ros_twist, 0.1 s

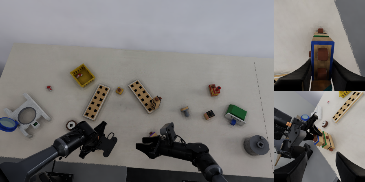R 179 -57 176, 16 91 -38, 50 -41 -76, 55. L 182 140 98, 0 0 -100, -88 47 0, 31. Camera 71 -36 966, 39 2 -92, 6 -100 0

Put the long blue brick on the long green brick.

right_twist: {linear: {x: 0.000, y: 0.000, z: 0.000}, angular: {x: 0.00, y: 0.00, z: 0.00}}
right_gripper: {position: 0.056}
left_twist: {linear: {x: 0.000, y: 0.003, z: -0.010}, angular: {x: 0.00, y: 0.00, z: 0.00}}
left_gripper: {position: 0.000}
